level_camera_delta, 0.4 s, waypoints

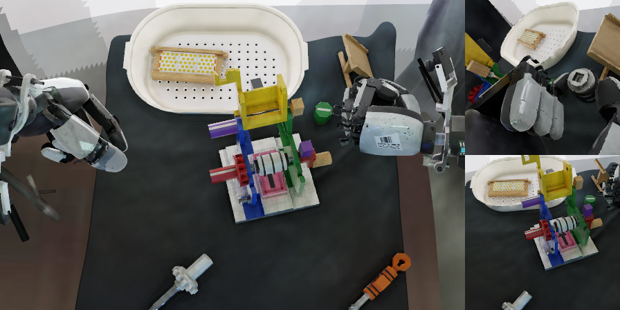R 200 771 416, -18 57 80, 97 0 23, 29, tips 14 101 80, 16 46 85, 20 76 14, 36 76 4, 53 77 -6. L -167 656 261, 97 24 -2, -16 71 68, 32, tips 43 -99 62, 39 -41 65, 22 -65 6, 36 -66 -10, 51 -64 -22. Camera 843, -2 93 37, 100 2 0

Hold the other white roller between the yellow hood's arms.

R512451477479514533471t500500500 L500500500500500500498t500500500i500499500
